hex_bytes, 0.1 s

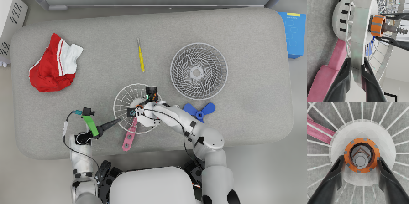R -39 1094 28, -48 87 4, -10 -10 99, 29. L -131 1103 -13, 82 36 44, 36 -93 10, 11. Camera 1167, 1 100 5, 100 -1 0

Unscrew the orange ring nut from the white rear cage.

7EF8028298008008007F6800800800800800800F48
